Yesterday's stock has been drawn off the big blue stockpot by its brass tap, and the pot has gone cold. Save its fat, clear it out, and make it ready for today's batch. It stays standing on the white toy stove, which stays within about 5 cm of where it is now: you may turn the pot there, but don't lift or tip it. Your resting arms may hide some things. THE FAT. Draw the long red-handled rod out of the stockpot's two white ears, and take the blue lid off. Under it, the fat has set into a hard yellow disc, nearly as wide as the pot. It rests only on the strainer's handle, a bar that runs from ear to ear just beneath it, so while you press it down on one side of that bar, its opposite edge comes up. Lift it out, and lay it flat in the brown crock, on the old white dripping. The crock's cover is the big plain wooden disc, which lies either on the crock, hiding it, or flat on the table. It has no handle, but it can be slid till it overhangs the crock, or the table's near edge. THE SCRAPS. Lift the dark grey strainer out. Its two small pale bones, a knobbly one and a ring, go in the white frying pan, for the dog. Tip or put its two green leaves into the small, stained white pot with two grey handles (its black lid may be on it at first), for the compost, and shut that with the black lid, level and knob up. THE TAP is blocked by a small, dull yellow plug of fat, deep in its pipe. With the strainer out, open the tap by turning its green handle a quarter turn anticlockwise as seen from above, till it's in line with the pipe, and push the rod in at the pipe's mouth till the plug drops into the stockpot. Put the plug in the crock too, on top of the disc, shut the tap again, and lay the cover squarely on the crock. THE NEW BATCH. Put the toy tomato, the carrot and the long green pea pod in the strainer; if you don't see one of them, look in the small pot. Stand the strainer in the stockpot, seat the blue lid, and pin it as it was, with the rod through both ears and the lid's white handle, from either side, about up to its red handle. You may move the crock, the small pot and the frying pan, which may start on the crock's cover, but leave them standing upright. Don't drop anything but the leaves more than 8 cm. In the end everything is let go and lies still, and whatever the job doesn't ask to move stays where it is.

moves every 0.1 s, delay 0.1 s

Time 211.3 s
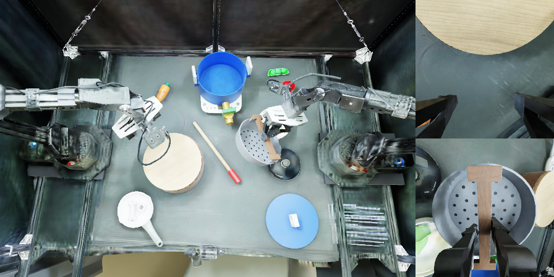C573 R537690306455585474414450486016 L449700320500600503576498565062

R474489475501496495490
R474490475501497494490
R471490473501498493490
R468490465500496491490
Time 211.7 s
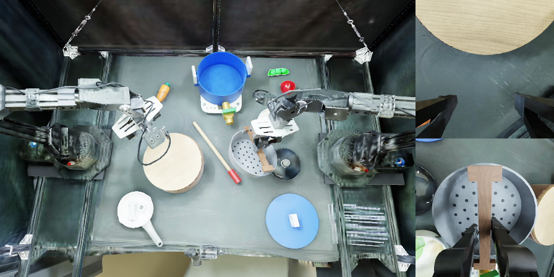C573 R531691297468591472409463483016 L449700320500600503576498565062

R474490472500496495490
R474491473501497495490
R471492470502498494490
R469493462501498493490
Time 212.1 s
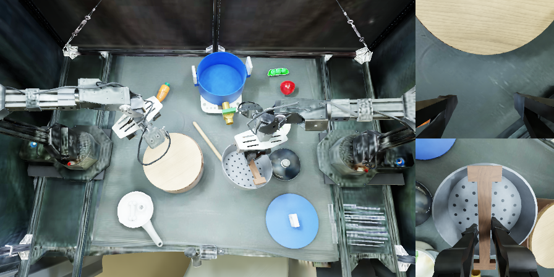C573 R525692288482594471405476480016 L449700320500600503576498565062

R475492469501498496490
R475495472503499497490
R472499470504500497490
R470502464505499497490
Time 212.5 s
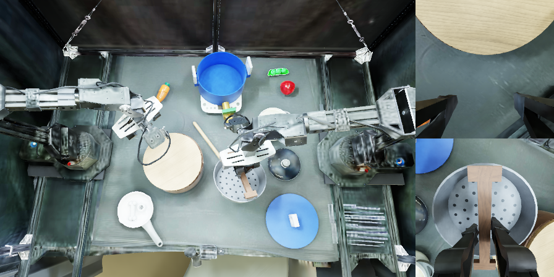C573 R519694278494596473403488478016 L449700320500600503576498565062

R476498470504499499490
R476501472506501501490
R474506471508502501490
R473510466509502501490
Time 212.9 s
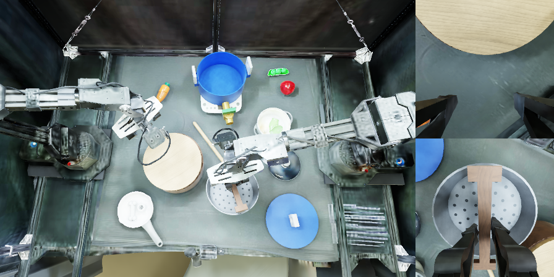C573 R513699270502598480403497477016 L449700320500600503576498565062

R478503471507501503490
R478504472507501503490
R476506472508502503490
R476508470508502502490
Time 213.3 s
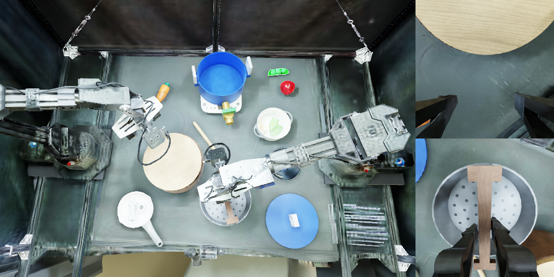C573 R508706262506599491402504479016 L449700320500600503576498565062

R479503473506501503490
R484503480504500504490
R486503486502501505490
R487501489500501506490
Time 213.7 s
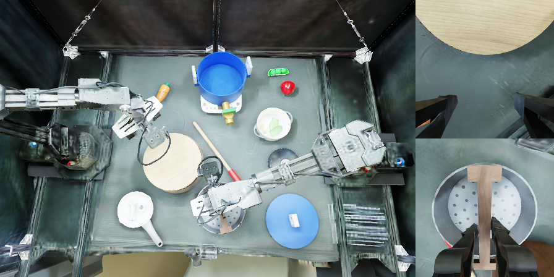C573 R505713257509600500402509480016 L449700320500600503576498565062

R487499489500501506490
R488497488500500506490
R490496489499500505490
R492498490499500504490
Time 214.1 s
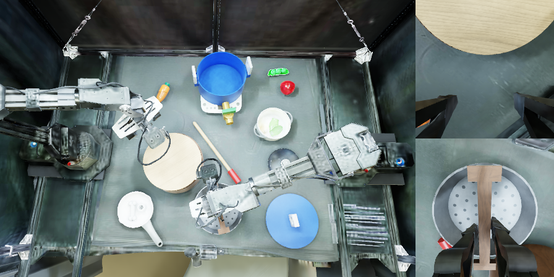C573 R503715256508600501402508480016 L449700320500600503576498565062

R493501490499500504490
R493503491499501504490
R494505491499501503490
R496504492
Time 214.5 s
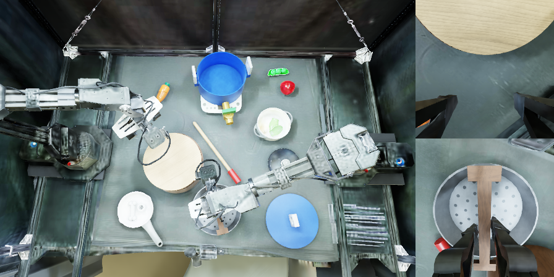C573 R502716255506600501402506480016 L449700320500600503576498565062

R496502493
R496502493
R496502493
R496502493
R496502493
R496502493
R496502493
R496502493
R496502493
R496502493
R496502493
R496502493
R496502493
R496497493 L502500514500507500500
R496492492 L504500527500513500500
R497494493500500502520 L505500539500517501500
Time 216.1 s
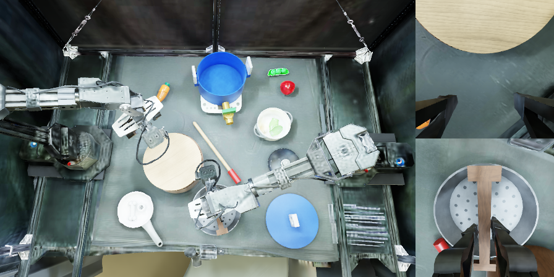C573 R502716255506600501402506481016 L450700322500600503580498560062

R496494493500500503520 L507500542500518500500
R496493493499500503516 L505501531500513500500
R494491492499501504500 L505501531500512500495
R495491492499500504500 L507501534500516500495
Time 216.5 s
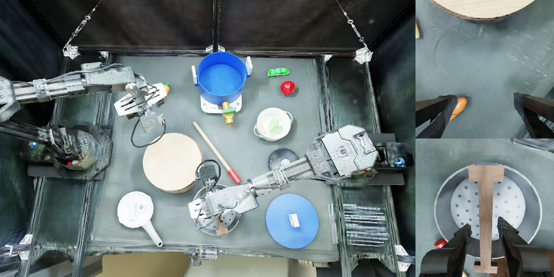C573 R502717256508600501402508481034 L451700334501600503590498543062

R495491492499500504500 L505501529500512500500
R494479492499500504500 L505500531500512500500
R494467492499500504500 L506500535500516500500
R492465491498500505500 L504500529500513500500
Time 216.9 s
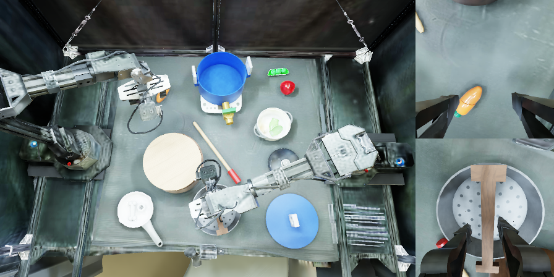C573 R503717256509600502402509481035 L453700344501600503597498525058

R498461496498500506511 L504500531499513501500
R504456501498500507511 L506501534499516501500
R503461501498500507506 L504501529500512501500
R511473508498500506500 L502501526500510500500
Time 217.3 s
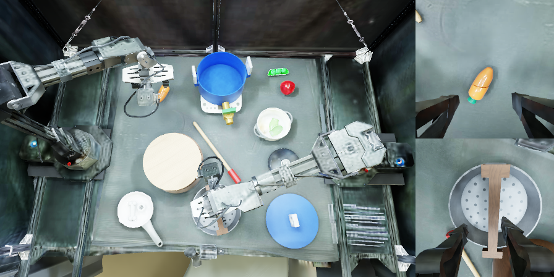C573 R505709257509600502402509481045 L454700355501600503600499506058

R519482515498500506500 L503502524500512500500
R523484521498501506500 L503502527500513500500
R513485515498501506500 L502502520500508500500
R514486515499501506500 L502504517499509500500
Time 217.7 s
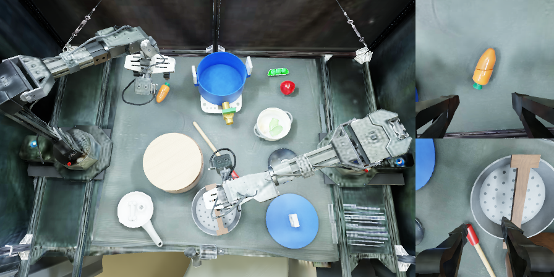C573 R514707263509600501402509480045 L455701363502600503600498492058

R519488517499501506500 L502507517499512500500
R523488521499501506500 L502509519499513501500
R513489516499501505500 L501506514500508500500
R514490516499501505500 L501513508500508500500
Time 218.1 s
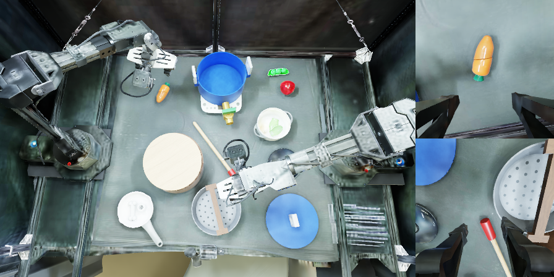C573 R524707269509600501402509480045 L456703368502600501597499478058

R518491519499500505500 L500521505501511500500
R523491522499501506500 L498529503500512500500
R513491515499501505500 L496522501499508501500
R514492515499501505500 L496519500499504501500
